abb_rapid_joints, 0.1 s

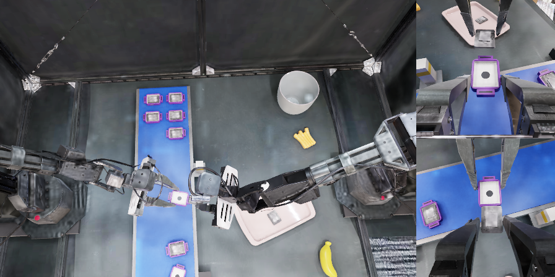R joints 12 7 24 -52 21 68, -39 32 129, 15 71 -68, 97 -24 -3, 28. L joints 9 -10 63 42 -27 -27, -22 104 105, -20 -83 -52, -97 24 0, 37. Camera -238 21 1019, 39 -2 -92, -6 -100 0
T_ROB_R: MoveAbsJ [12.2,7.3,23.8,-51.9,21.2,68.3], vmax, fine, tool0;
T_ROB_R: g_MoveTo 27.9;
T_ROB_L: MoveAbsJ [8.5,-9.8,63.4,42.4,-26.6,-26.6], vmax, fine, tool0;
T_ROB_L: g_MoveTo 36.9;

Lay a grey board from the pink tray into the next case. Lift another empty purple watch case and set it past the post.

T_ROB_R: MoveAbsJ [10.9,10.2,20.3,-49.3,20.5,64.6], vmax, fine, tool0;
T_ROB_R: g_MoveTo 22.0;
T_ROB_L: g_MoveTo 26.3;
